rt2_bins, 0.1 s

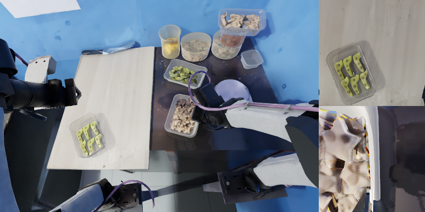R 264 -123 29, 36 18 -92, -39 -86 -32, 3. L 273 297 318, 48 1 -88, 0 -100 -1, 90. Camera -2 1 703, 46 5 -89, -11 -99 -11

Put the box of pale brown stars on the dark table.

0 128 128 128 128 128 128 255 128 128 128 128 128 128 0
